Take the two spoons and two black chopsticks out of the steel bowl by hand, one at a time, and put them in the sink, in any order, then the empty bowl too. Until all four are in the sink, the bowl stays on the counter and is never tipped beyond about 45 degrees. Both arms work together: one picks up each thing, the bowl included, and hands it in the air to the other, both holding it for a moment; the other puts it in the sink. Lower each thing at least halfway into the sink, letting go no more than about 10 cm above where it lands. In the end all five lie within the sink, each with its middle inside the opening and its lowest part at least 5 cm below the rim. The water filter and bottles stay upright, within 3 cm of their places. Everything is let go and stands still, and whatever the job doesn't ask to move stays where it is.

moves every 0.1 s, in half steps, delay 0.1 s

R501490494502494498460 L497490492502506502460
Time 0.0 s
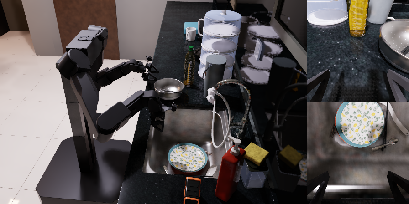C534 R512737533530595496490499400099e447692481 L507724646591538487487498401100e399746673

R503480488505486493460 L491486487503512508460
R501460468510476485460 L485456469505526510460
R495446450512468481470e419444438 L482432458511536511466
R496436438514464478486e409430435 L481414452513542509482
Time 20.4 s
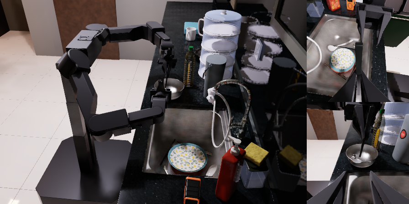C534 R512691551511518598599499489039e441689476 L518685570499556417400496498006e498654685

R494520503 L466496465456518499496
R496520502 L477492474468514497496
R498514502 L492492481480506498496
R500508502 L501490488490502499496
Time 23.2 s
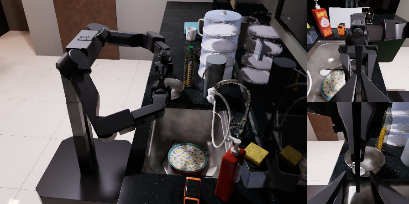C534 R513697568511518598599501489039e446698484 L512685564490529405401500511006e498669684

R498494500500498498461
R500494500500500500475
R502494500500500500495
R500494500500500498495
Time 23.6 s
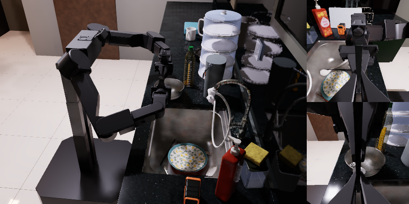C534 R512697568511518598599501489006e446698484 L512685564490529405401500510006e498669684

R500496500500500500495
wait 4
L498500500500500500540
L498502500500500498540
L498500500500500498540
L498500500500500500525
L498500500500500500512
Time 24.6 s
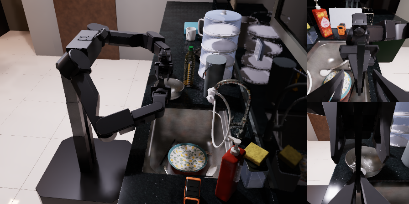C534 R512697569510517598599501489006e446698483 L512685564490529405401500510052e498669684

hold
hold
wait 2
R502508484496500500495 L499496514
R503516468490502503495 L501492528
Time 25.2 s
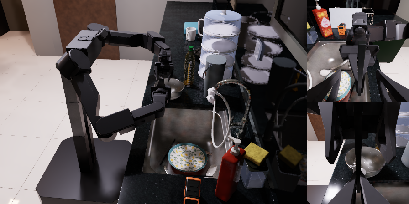C534 R512696569510517598599501490006e446697483 L512685564490529405401500510060e497668685

R511540434477506510495 L503490548506500499500
R515558408467508513495 L509488565512498499500
R530572417459512516495 L510496553526498495500
R536578438456514519495 L504508536538500496500
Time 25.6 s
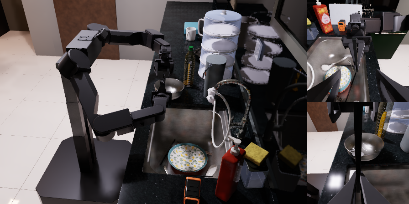C534 R513704557510535593599504488006e445691480 L513684573491536407400499510060e495665690

R536580464454510519495 L496520521544500495500
R536582476452510519495 L493526513548500495500e510458479
R541582484452510519495 L489528507548502497500e513462469
R537584488452506519495 L488526501544504497500
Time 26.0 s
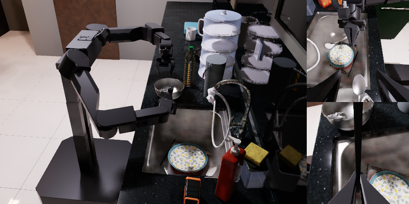C534 R520720548511566574596511476006e450685480 L515688579494565424400499507060e496655689

R537586488452508521495 L493532507548502495500
R535588484454510521495 L499536510548500495500
R521602492456508519495 L499540510548500497500
R512616499457508516495 L505542512548498497500
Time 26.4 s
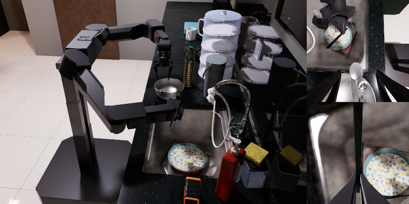C534 R527737545504589546593514466006e460684487 L513695581496587450400500508060e499647681

R495632509462506518495 L507540511546496497500e512474440
R485644514464506520495 L507538511544496497500e510472439
R471660513466506522495 L507528505530498499500
R467660511468506521495 L511518505520498498500
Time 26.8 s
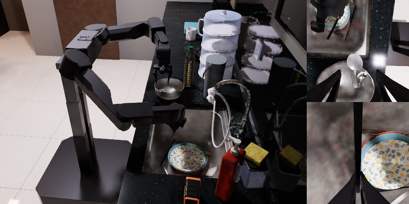C534 R530759545498598520590510457006e468689498 L512702583498598479400499508060e501642670

R473634507475504515495 L511508507510496499500
R476610504485504512495 L509506505e494460484
R479576496493504509495 L506502503e492454485
R479556490495502507495 L511498507506500495500
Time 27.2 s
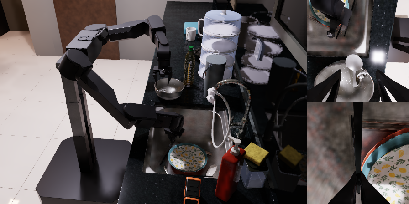C534 R528780548492599506588510454006e473696510 L513704584498599485400499507060e501639666

R481534492496500504514 L506502503
R482524498496500504514 L504506504
R482522504498500504512 L502506502
R483522506 L500504502
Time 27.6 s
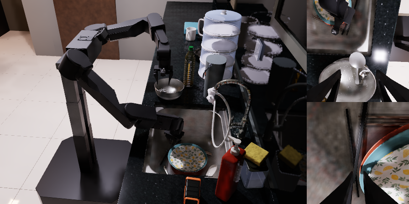C534 R528783546491599505587510452017e474698512 L514703584500599485400501506060e500635665

R480522504
R480522504
R484518502
R494508503
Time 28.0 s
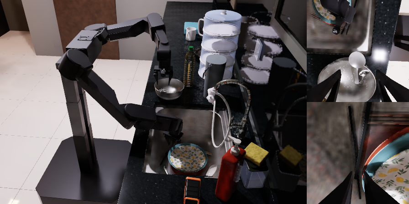C534 R526786546490599505587511453018e473699512 L514704584499599486400500506060e500635665

hold
hold
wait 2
R502478498 L502512500
R502458498 L502522498
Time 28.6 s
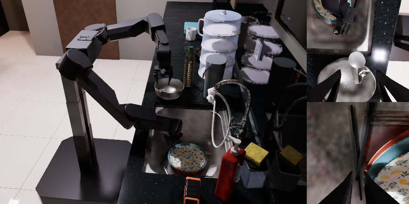C534 R525786546489599503587512453018e473699511 L514704584499599486400500506060e500636665

R510412501509496493500 L502540498
R515378488515496486500 L502556498502502500500
R527354471524494475500 L500556500e507524485
R531348467531490469500 L502544498
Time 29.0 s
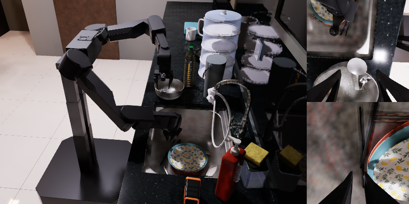C534 R524773545490599509588513455018e469695503 L514711583498599485400499507060e501639664

R523354467531490469500 L504526500
R517360468531490469500 L502520500
R516388478524492475500 L502512502
R514414480516496482500e476458464 L502506502
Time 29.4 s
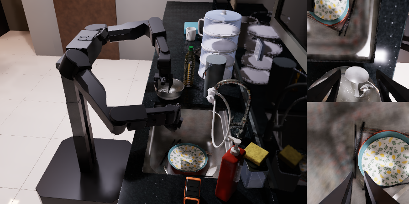C534 R527749539507595529593505463018e461686489 L514716583498599486400499507060e502641662

R510450495509498489500e490472481 L502504500
R506470497501498494500 L502504500
R502484498 L502504502
R504486496
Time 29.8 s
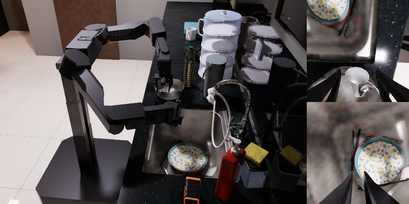C534 R528742538512593535593502464018e458682485 L514716583498599486400499507060e502641662

R504484496
R504484496
R504486496
R502490498
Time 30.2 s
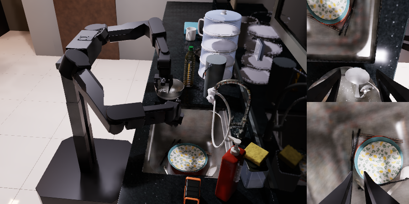C534 R528741538512593535593501464018e458682485 L514717583499599486400500507060e502641662

R500496500
hold
hold
hold
L500500500500502500460
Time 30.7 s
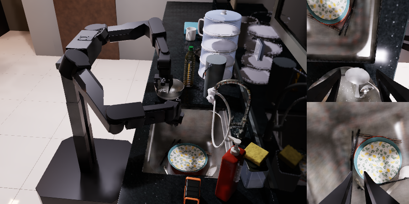C534 R529740538513593535593501464018e458682485 L514717583499599486400500507060e502641662

L500500500500502500460
L500500500500500500460
L502500500500500500460
L500500500500500500460
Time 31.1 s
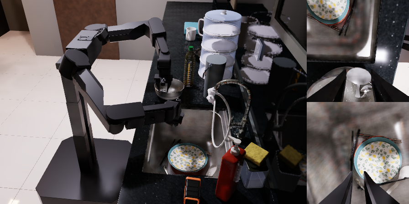C534 R529740538513593535593501464018e458681484 L514717583499599486400500508041e502641662

L502500500500500500460
R496488502508498497521 L502494498
R493476507514498497521 L506490495
R483450510527494493512 L507474487
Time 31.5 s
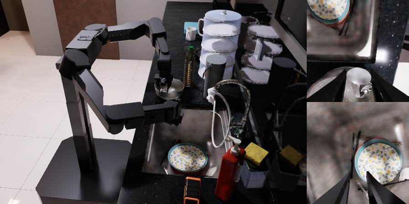C534 R528739538513591538594501465032e457681484 L515717583499599486400500508041e502641662

R476430519539490490500 L510458477
R470422517543492489500 L507434467492500499490
R466422520545490489500 L506414461486500497490
R460428522547488491500 L501412468474502499490
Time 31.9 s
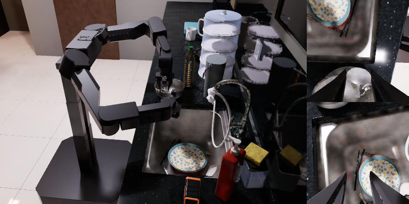C534 R524722543517575564596502472039e451679479 L515711580497599485400499507041e501639661

R460434522548490493500 L497420470464502502490
R462434522545490491500 L492426479456502505490
R462432522545488491500 L490426485454500503490
R464432524545488491500 L484428482452502503490
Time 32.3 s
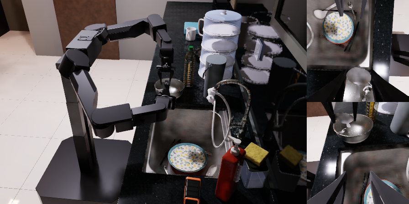C534 R517704548515546587598502482039e445680475 L517696574497592460400500507041e500637667

R468438521543490491500 L476434478452506505490e495540553
R473460515532494497500 L480446482452506505490e497554549
R483480510520496498500 L482450480450504505490
R489498507510496501500 L482460484452504503490
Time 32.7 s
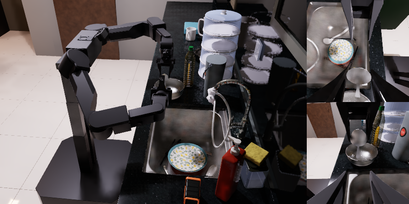C534 R512690551512520597599500488039e442683475 L515684569494572431400499508041e499645677

R496508504 L480462482450506503490
R498514504 L480470484454504505490
R498512502 L484474486458502504490
R500512502 L483474490470504501490e495554511
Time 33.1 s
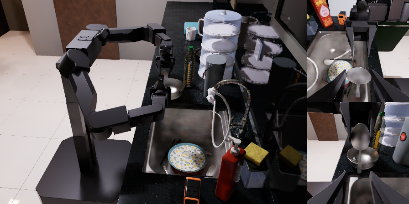C534 R511688551511517598599499489039e442684475 L514678565492544411400499509041e499655682

R500514502 L483480494480504500490e497540506
R498512502 L485480495486504501490
R498510504 L486486499
R500504504 L490484499
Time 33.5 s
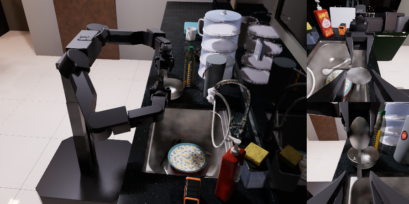C534 R511689551510517598599500489039e442684475 L513677564490533406400499510041e498662683

L490486499
L490486499
L490486499
L492490499
